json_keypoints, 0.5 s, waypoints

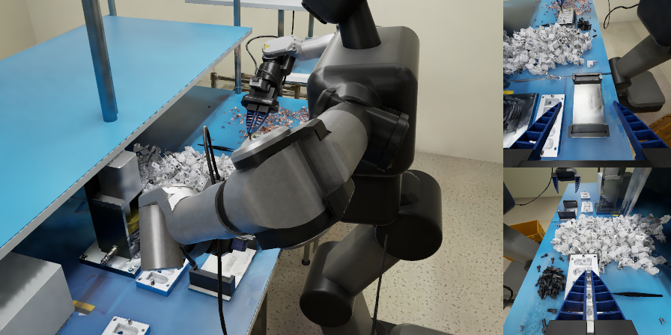R 328 -269 103, 5 85 -53, 100 -6 0, 7. L 238 240 111, -5 -74 -67, -100 7 0, 102. Camera -49 917 755, 26 -81 -54, -95 -30 0
{"right": {"points": [321.4, -370.8, 167.3, 314.2, -268.6, 103.4, 341.4, -270.2, 103.5]}, "left": {"points": [244.1, 328.9, 191.3, 177.3, 244.1, 111.0, 298.6, 235.2, 111.6]}}

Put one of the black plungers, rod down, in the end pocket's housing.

{"right": {"points": [325.3, -334.9, 166.0, 320.2, -232.3, 103.0, 341.0, -233.4, 103.0]}, "left": {"points": [244.1, 328.8, 191.3, 176.9, 244.0, 111.0, 298.7, 235.0, 111.5]}}
